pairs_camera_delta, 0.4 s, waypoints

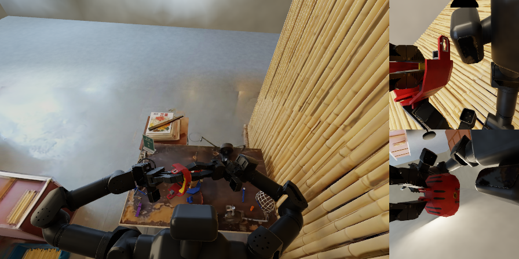R -32 183 795, -90 -1 -43, 20 -90 -39, 28. L -48 180 715, 79 -15 -59, 56 -23 80, 16. Camera 1261, 2 -66 -75

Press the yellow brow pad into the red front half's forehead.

R: position x=-1 y=+0 z=+2 rotation rx=+0.0 ry=+0.3 rz=-0.1 grip=-28 | L: position x=-3 y=+0 z=+2 rotation rx=+0.0 ry=+0.1 rz=+0.0 grip=-16
